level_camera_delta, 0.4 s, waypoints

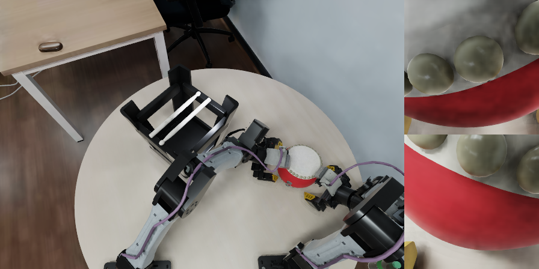R 366 862 300, -48 63 61, 64 -23 73, 94. L 244 857 374, 77 63 -2, -24 27 -93, 94. Camera 889, -2 87 50, 100 2 0

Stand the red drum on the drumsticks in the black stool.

R487496515502502497501 L514498495500499499501
